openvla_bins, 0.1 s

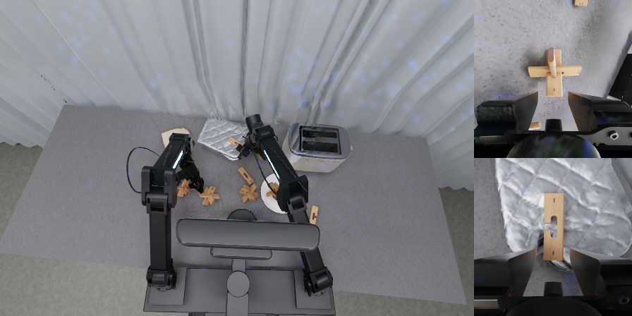R 30 -57 1088, -31 13 94, 58 -76 30, 41. L -158 128 1001, 27 78 57, 38 45 -81, 43. Camera 1054, 1 -39 -92

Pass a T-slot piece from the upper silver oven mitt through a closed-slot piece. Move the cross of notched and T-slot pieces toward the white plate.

128 128 128 128 128 128 126 128 128 128 128 128 128 131
